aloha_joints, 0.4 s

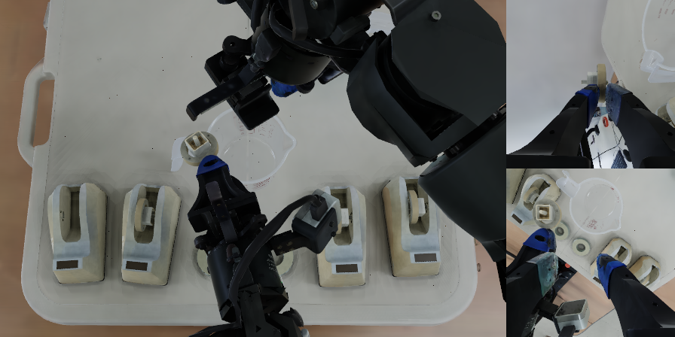R joints 69 9 -58 58 65 -4 -88, 370 -2 236, 3 24 -97, 59 -79 -18, 32. L joints -14 -6 63 77 58 11 74, 330 46 165, 91 28 -30, -27 -14 -95, 6. Camera 157 -10 733, 29 3 -96, 0 -100 -3
[-0.247, -0.099, 1.091, 1.349, 1.010, 0.188, 1.296, 0.07, 1.198, 0.150, -1.019, 1.010, 1.129, -0.068, -1.542, 0.35]

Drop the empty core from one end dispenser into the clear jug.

[-0.276, -0.060, 1.175, 1.246, 1.100, 0.149, 1.294, 0.00, 1.197, 0.051, -1.183, 0.925, 1.189, -0.137, -1.384, 0.34]
